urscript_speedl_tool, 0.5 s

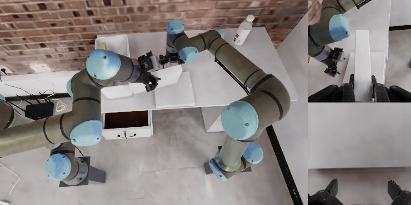R 93 867 678, 0 100 5, -100 0 -5, 88. L 3 594 422, 47 77 43, 26 35 -90, 29. Camera 914, -1 89 45, 100 1 0

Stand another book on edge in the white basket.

speedl(in_tool([0.000, 0.000, 0.000, 0.00, 0.00, 0.00]), a=5) # right
rq_move(0) # right
speedl(in_tool([-0.021, -0.008, -0.029, -0.06, -0.04, -0.08]), a=5) # left
rq_move(254) # left
